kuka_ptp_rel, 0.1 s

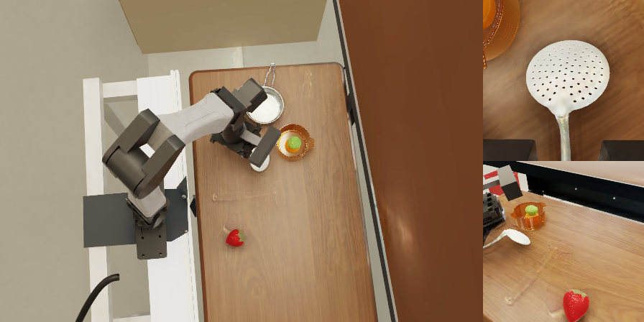R joints 41 95 50 -43 12 78, 192 175 13, 16 -13 -98, -61 -79 1, 11. Camera 200 -189 1298, 2 23 -97, 100 -8 0

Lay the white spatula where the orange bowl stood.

PTP_REL {A1 0.02, A2 -0.12, A3 -0.04, A4 -0.15, A5 -0.10, A6 0.03}
GRIP(30.2)
